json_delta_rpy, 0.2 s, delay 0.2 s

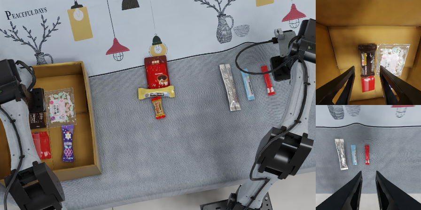R 363 -424 148, 17 0 -99, 0 -100 0, 32. L 415 304 106, 16 1 -99, -5 -100 -2, 56. Camera 32 3 1419, 23 -4 -97, -19 -98 0

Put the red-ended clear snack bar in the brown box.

{"left": {"position": {"x": -1.8, "y": -18.3, "z": 7.3}, "rotation": {"roll": -0.1, "pitch": 0.4, "yaw": 0.5}}}
